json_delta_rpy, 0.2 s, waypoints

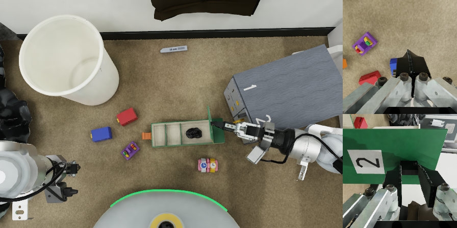R 399 -75 241, 25 96 -13, -1 14 99, 22. L 266 329 190, 1 0 -100, -9 100 0, 0. Camera 306 1 860, 19 8 -98, 3 -100 -7

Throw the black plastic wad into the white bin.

{"right": {"position": {"x": 1.9, "y": -1.1, "z": -0.8}, "rotation": {"roll": -0.2, "pitch": 0.0, "yaw": -0.2}, "grip": 0.09}, "left": {"position": {"x": 3.7, "y": -7.9, "z": -1.8}, "rotation": {"roll": -0.1, "pitch": 0.0, "yaw": 0.1}, "grip": 0.40}}
